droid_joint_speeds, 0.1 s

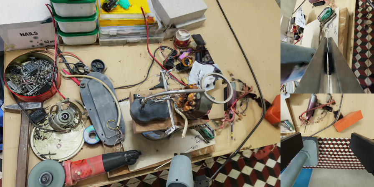R joints -25 71 -102 119 -149 134 26, 379 -410 287, -5 0 -100, 3 -100 0, 88. L joints -102 -99 146 -101 43 38 37, 293 -51 87, 57 -52 -64, -79 -14 -60, 1. Camera 298 191 629, 34 -25 -91, -20 -96 19

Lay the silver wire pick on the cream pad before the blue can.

[0.00, 0.00, 0.00, 0.00, 0.00, 0.00, 0.00, 0.00, -0.27, 0.09, 0.02, 0.26, 0.01, -0.06, -0.40, 1.00]
